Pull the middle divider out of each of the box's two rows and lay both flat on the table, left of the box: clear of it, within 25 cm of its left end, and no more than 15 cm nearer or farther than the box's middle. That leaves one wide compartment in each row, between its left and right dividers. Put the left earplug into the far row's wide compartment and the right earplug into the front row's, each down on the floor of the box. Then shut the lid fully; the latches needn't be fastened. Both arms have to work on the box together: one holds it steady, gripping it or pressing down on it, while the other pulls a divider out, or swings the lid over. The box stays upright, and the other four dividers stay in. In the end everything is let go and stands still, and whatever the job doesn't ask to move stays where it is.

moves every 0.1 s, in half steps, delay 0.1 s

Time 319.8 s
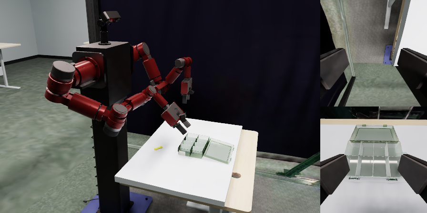C519 R540652598567571477468500405078e455612560 L549655729499600500468500405078e508633744

hold
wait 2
L502502495e499500498
L509508478494502500500e500500494
L515514452485504501500e499498485
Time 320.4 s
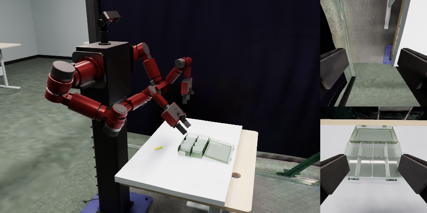C519 R540652598567571477468500405078e455612559 L550656727499600498468498405078e508633743

L519518429481504500500e499498479
L524522408475504503500e499496473
L524526391470504505500e497494469
L523524375465504504500e496494465
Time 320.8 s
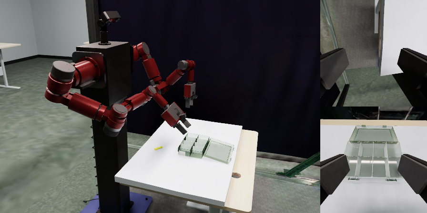C519 R540652598567571477468500405078e455612559 L556661707497598480465480408078e508633738

L520520361463502505500e495492462
L516516352460500506500e495490457
L510510345457498509500e493490458
L505502343457496511500e493488456
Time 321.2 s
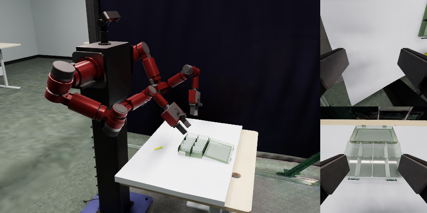C519 R540652598567571477468500405078e455612559 L559664676493587451467452419078e507631730

L502494346457492511500e493486456
L499488351458490513500e491486457
L497486363461488514500e491484458
L495482374465486515500e491486463
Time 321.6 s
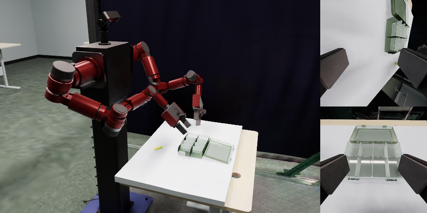C519 R540652598567571477468500405078e455612559 L560662644492566426478426436078e505628722

L491484388469486515500e491486465
L493484405473486514500e493486469
L495484421479488514500e492486473
L495488438483490512500e496488478
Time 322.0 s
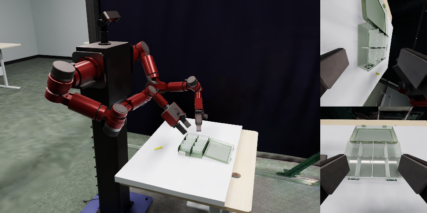C519 R540652598567571477468500405078e455612559 L559659623494550413493413451078e503625715

L497490456488492509500e495492485
L497496475493496505500e497496491
L498498490e499498496
hold
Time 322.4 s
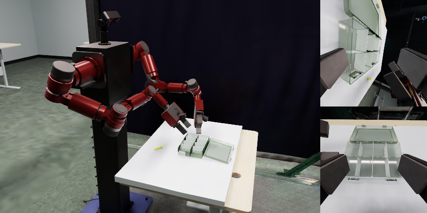C519 R540652598567571477468500405078e455612559 L559658617496544410498410456078e503624713

hold
hold
hold
R504508499500502500460 L499506496500500500460
R508516499500502500460 L499512492500500500460
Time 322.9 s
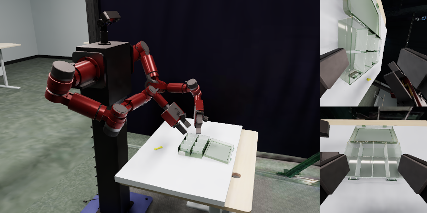C519 R541652598567571477467501406062e454613560 L559658617496544410498410456062e503624713

R508520499498502501460 L498512490500500500460
R508520497498502501478e486522520 L497510491500500500460
R504512499500500500491e485524518 L498506494500500500469
R499516503 L498506494500500500488
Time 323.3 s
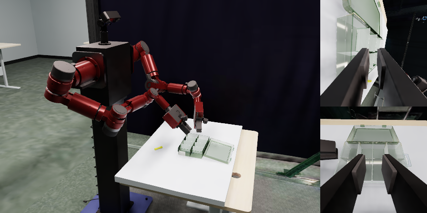C519 R542655598567570476466500406024e453614562 L559661615496544410498410456000e503623712

R504514501 L498508494
R506512500 L498508494
R504512499e491512516 L498508494
R504512499e489514517 L498508494e507500508
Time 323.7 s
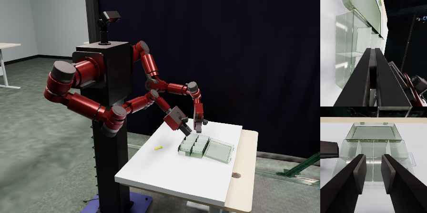C519 R544657597567570476467500406023e452616564 L558662614496544410498410456000e504623712

R501516502501502502500 L499508496e510502509
R502510499 L500508500
R503508501 L499508498
R504508499 L499506498
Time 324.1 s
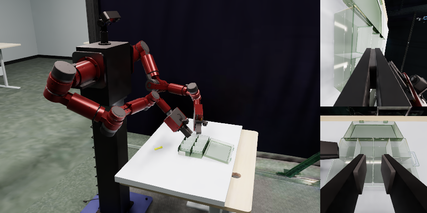C519 R544660598567570476466500406023e451618566 L558664613496544410498410456000e505622713

R502508499 L500504500
R502508499e491510512 L502506499
R502506499e492510513 L502506499
R499508503
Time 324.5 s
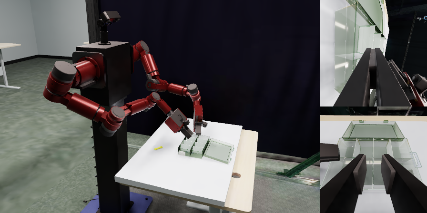C519 R545661597567570476466500406023e450619567 L558665613496544410498410456000e505622713

R500506500 L500502500
R502504499 L500504500
R502504499 L500504500
R502504499 L500504500
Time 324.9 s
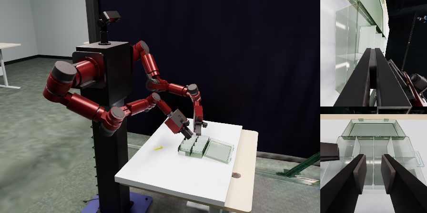C519 R545662597567570476466500406023e450619567 L558665613496544410498410456000e506622713

R502506499 L500504500
R502506499 L501504502
R502506499500502500500e494506513 L501504502
R500504500e494506513 L500504500
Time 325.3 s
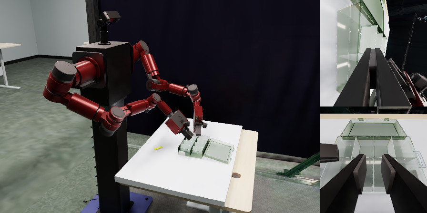C519 R546663597567570475465500406023e450619568 L558666613496544410498410456000e506621713

R499506504 L500504500
R503506501 L500504500
hold
Le505502509
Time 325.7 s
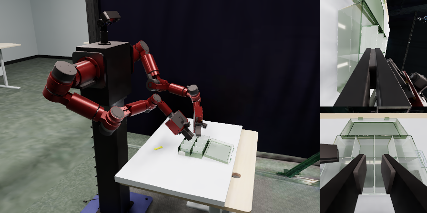C519 R546663597567570475465500406023e449620569 L558666613496543410498410457000e506621713

Le505504509
L501504502
hold
hold
